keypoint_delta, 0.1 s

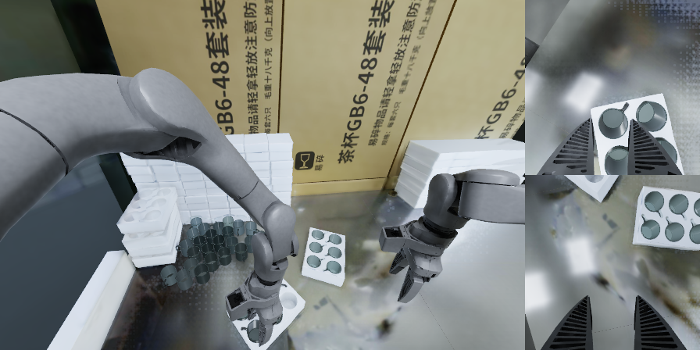R 387 595 335, 0 100 1, 22 -1 98, 74. L -19 697 264, -12 99 -7, -47 0 88, 62. Base. Camera 778, 0 55 84, 100 0 0

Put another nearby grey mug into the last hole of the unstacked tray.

R500500500501500504499500495 L500489500498500504503500497
